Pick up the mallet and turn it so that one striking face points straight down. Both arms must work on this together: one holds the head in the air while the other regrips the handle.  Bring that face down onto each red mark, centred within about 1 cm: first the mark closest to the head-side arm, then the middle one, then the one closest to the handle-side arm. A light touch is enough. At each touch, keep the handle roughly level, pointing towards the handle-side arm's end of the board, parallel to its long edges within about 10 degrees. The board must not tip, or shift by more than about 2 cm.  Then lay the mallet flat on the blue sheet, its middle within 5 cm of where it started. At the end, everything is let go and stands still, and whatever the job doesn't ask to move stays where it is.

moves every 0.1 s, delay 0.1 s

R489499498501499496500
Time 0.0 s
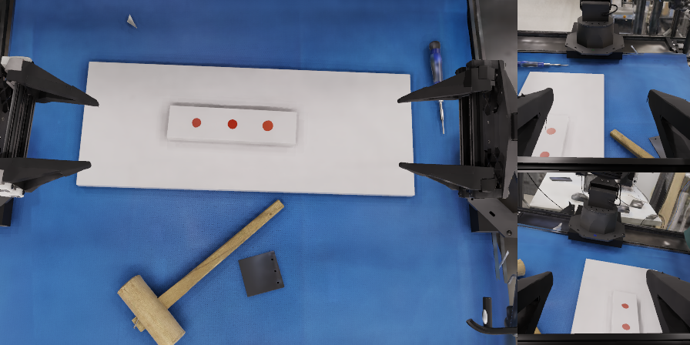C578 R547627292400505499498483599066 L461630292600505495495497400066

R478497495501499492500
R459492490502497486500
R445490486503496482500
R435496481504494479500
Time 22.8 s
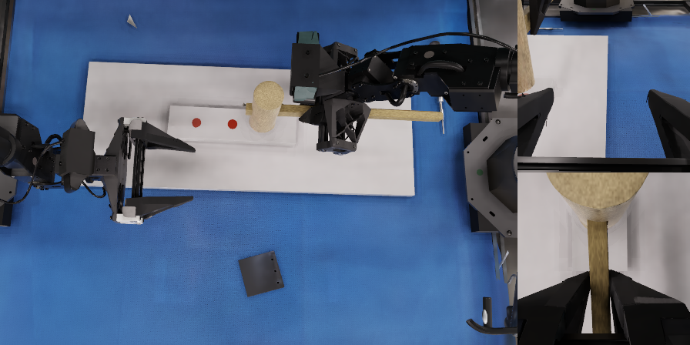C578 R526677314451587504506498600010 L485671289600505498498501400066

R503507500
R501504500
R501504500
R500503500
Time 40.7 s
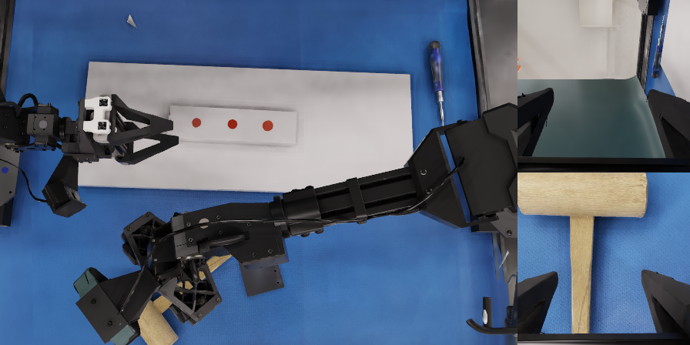C578 R474679250473593476436501576059 L480660300600503498497600500066

hold
hold
hold
hold
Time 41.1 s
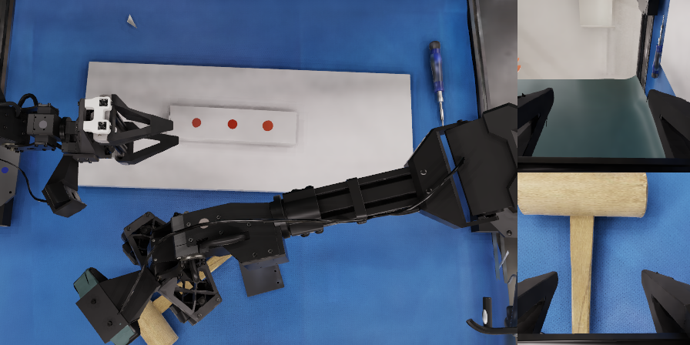C578 R474679250473593476436501576059 L480660300600503498497600500066

done
